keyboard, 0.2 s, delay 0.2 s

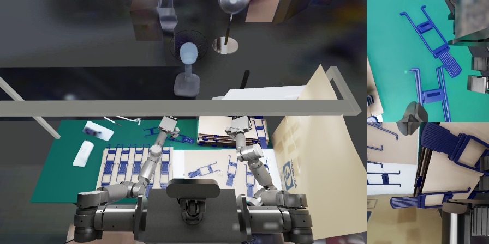R 347 1137 672, 37 93 -5, -53 17 -83, 103, tips -59 -37 150, -93 -155 147, -68 -174 144, -6 -90 64. L -107 1277 763, -5 99 -12, -16 11 98, 76, tips -58 70 137, -73 153 129, -53 183 130, -11 105 33. Camera 1370, -1 84 55, 100 1 0

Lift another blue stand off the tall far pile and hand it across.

R> f19 s1 z2 middle -1 -1 0 L> z4
